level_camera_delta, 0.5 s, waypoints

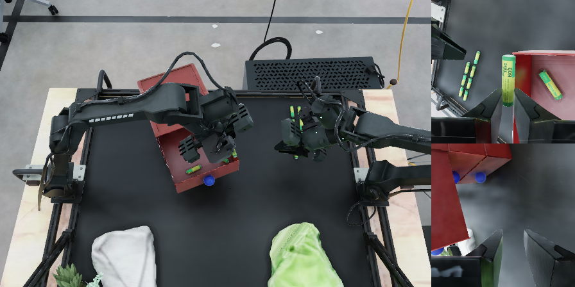R 174 870 386, -76 65 2, 65 76 0, 18. L 29 789 364, 50 87 1, -82 48 -32, 9. Camera 1037, -1 91 42, 100 1 0

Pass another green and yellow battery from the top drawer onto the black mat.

R485475487500500519501 L524496504509518486491
